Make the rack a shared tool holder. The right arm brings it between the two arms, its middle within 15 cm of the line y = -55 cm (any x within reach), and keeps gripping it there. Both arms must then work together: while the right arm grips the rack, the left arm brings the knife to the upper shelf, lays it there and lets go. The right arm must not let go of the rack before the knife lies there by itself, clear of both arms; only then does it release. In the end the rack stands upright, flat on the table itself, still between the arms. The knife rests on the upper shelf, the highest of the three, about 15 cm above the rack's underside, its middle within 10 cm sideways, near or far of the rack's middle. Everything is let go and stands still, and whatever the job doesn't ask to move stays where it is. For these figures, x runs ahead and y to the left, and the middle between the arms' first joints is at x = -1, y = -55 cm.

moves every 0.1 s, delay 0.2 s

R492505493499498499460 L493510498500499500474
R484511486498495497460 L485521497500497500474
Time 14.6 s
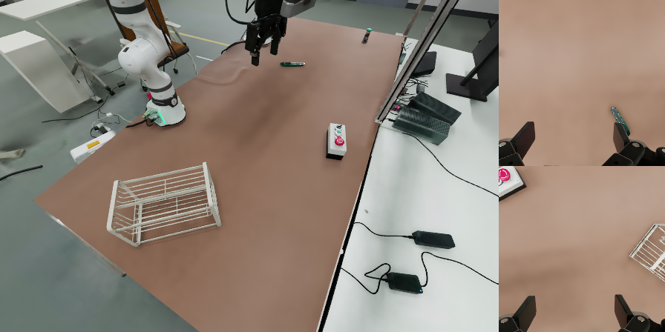C554 R510576401493600499437495423088e411521460 L643563625502600497447498415089e544522689

R477515481498493496460 L479528495500496500477
R477515482498493496460 L478527496500496500487
R479515482497494496460 L480527496500496500500
R479515482497494496470 L480528496500496499500
R477515482498493496479 L480528496500497499500
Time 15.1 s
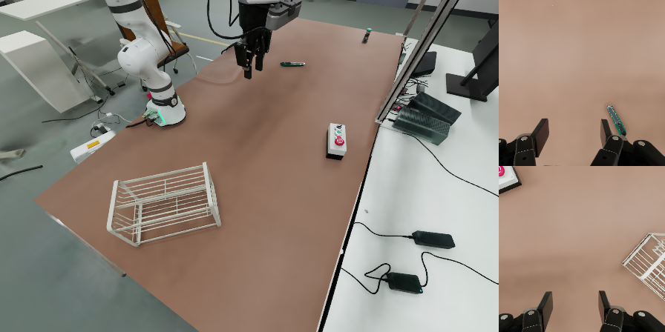C554 R501582393498600496444496417051e403519462 L635574624501600498452499412062e536520691

R478514482498493496489 L479527496500497500500
R479515481498493496500 L480527496499496500500
R479515483498493496500 L480527496499496500500
R478515482498494495500 L479527496500496499500
R478515482498494495500 L480527496500496500500
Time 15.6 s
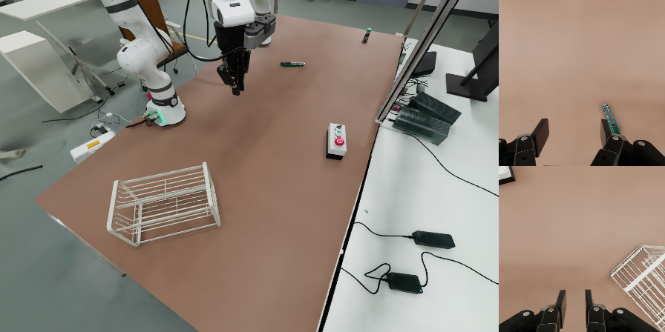C554 R490590383506600493455496411025e393518465 L625588621501600498458499409062e528518694

R478515483499493495500 L480528495500496500500
R480514483499493496500 L480527497500496500500
R480514482499493496500 L480526496500496499500
R480514483499493495500 L480526496500496499500
R479514483499494495500 L480527496500497500500
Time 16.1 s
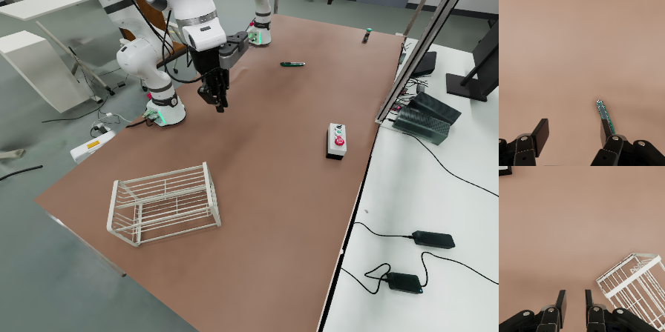C554 R478597373514599491465497406025e386518466 L614603619501600499465499406062e522518696

R479514483499494495500 L480528496500497500500
R480515483499493496500 L480527495499496500500
R480514482499493495500 L480527496499496500500
R479514482499493495500 L480526496500496500500
R480514482500493495500 L480526496500496499500
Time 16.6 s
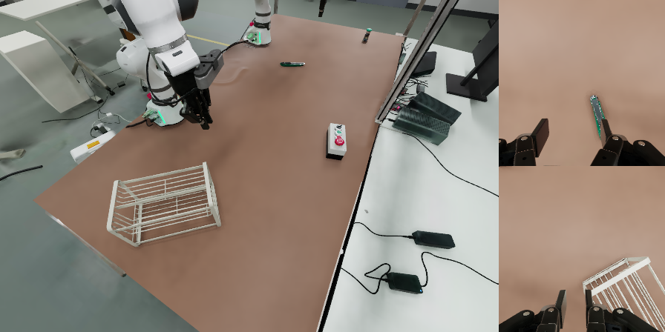C554 R467605363523597492477497403025e383518465 L604617617501600499471499404062e519518697

R480515482500493496500 L480527495500496499500
R481514481500493496500 L480527496500496500500
R481514481500494495500 L480527496500496500500
R481514481500494495500 L480527495499497500500
R481514481500493495500 L480528495499497500500
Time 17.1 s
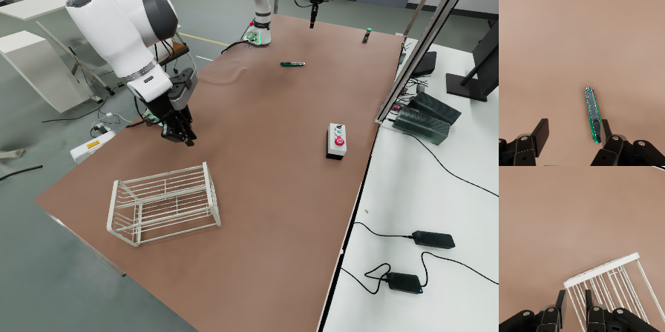C554 R455612354531595495488498401025e383519461 L594631615501600500478500403062e517518697

R482514481500493496500 L481528495500496500500
R481513481500493496500 L481527495500496500500
R480513481500493495500 L481528495500496500500
R480514481501493495500 L482528496500496500500
R480514481501493495500 L482528495500496500500
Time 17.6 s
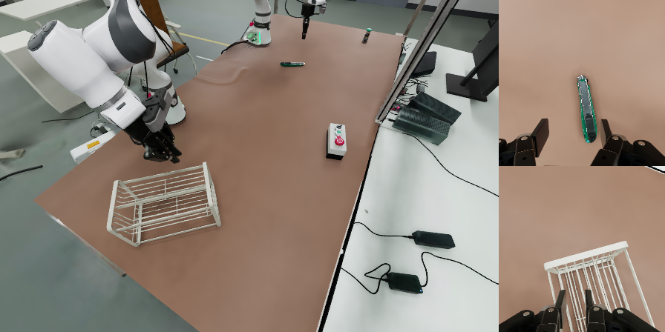C554 R444619344539592499500498400025e390519455 L583645613501600500484500401062e519518694

R482514481501493496500 L482529495500496500500
R481514481501494496500 L483529496500497500500
R480515482501494495500 L485530496500497500500
R483515483501493495500 L487528496500496500500
R490510489501496497500 L493518498
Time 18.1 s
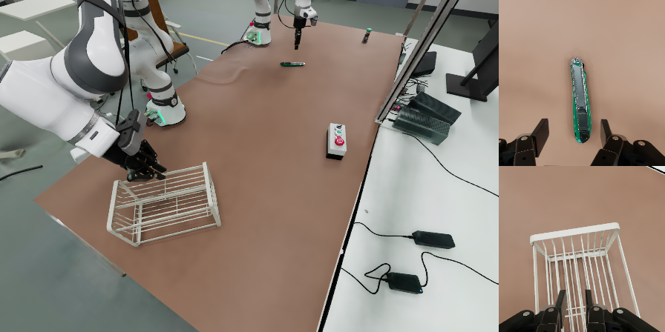C554 R433627335545589505512499401025e404523444 L574660611500600500491500400062e524519689

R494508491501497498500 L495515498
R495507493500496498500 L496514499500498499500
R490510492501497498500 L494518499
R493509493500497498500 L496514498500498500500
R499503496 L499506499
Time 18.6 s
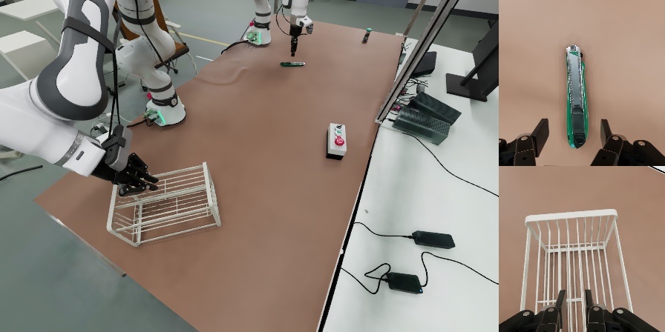C554 R427633330549587510519500402025e411529434 L570670610500600500495500400062e531520683

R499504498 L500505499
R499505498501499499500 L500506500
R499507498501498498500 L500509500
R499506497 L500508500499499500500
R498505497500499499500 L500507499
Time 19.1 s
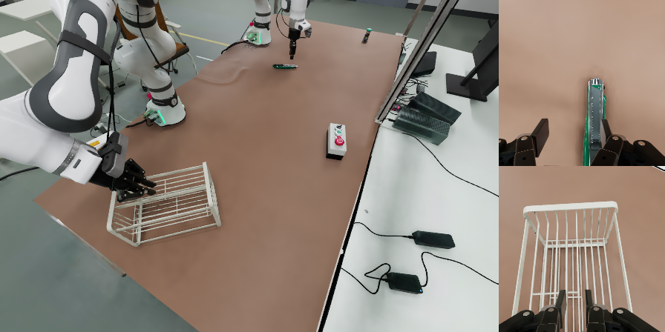C554 R426636328550586512522500403025e413532430 L569674610500600500496500400062e535522681

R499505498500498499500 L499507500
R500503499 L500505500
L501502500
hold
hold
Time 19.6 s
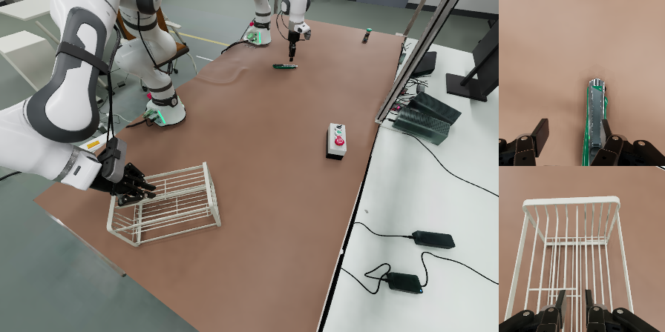C554 R425639327551585513525500403025e413534427 L568677610499600500497500400062e538523679

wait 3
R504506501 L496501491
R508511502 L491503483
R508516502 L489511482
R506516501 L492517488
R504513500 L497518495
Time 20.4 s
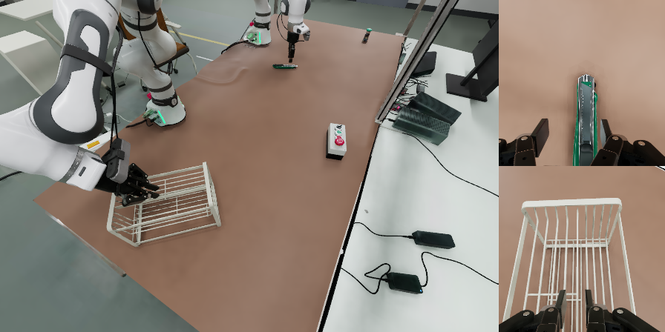C554 R427641328551585514525500403025e414534427 L566678605500600499497499400062e539523677

R502512500 L497516497
R501510499 L498512500
R501509499 L498510499
R501504499500500500475 L500506499500500500460
R500502499500500500475 L500502499500500500460
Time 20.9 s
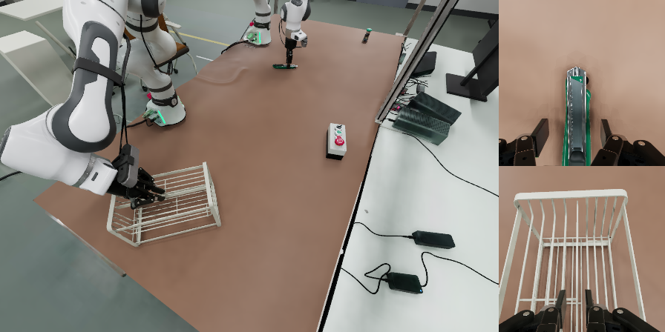C554 R429647329551585513525500403025e416536425 L564685603500600500497500400062e545527671

R499501499500500500478 L500500500500500500460
R499501499500500500487 L500500500500500500460
L500500500500500500461
L500500500500500500467
L500500500500500500467
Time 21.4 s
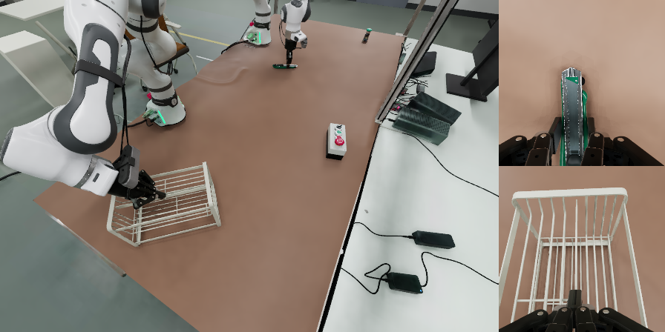C554 R429648329551585513525500403003e416536425 L564686603500600500497500400034e546528670

L500500500500500500467
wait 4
R500492499 L500491500
R500483499 L500482500
R500467499 L499468501
R501454501 L499463502
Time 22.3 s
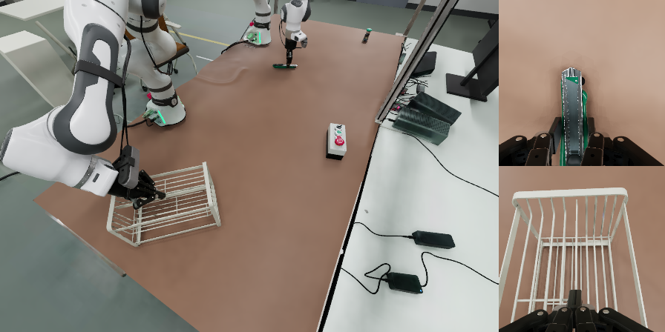C554 R429647328551585514525501403003e415536425 L564685603500600500497500400033e544527671

R501467503 L498477502
R500488503 L499493502
R501502502 L499505500
R502498500 L501502499
R502491499
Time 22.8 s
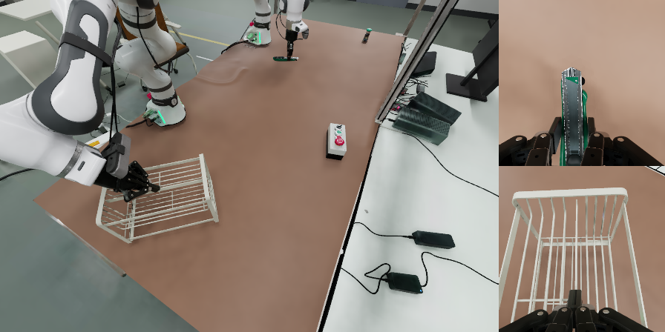C554 R429637329551585514525501403003e412532429 L564674603500600500497500400033e535522679

R501492500
R500496501
hold
hold
hold
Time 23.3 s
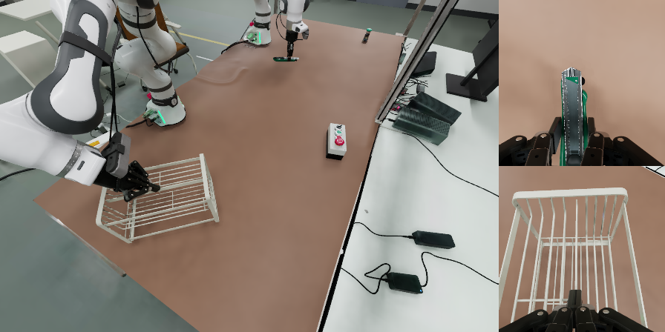C554 R429636328551585513525500403003e412532430 L564674603500600500497500400033e536522679

hold
R509499510 L500496498500499500490
R518499521500499500497 L501492496
R525500529499498500497 L501487494501498500490
R523500528 L501487494501497500490
R520501526499499500497 L500487493
R521500527500498500497 L500488493500498500490
R523500527 L500487493500498500490
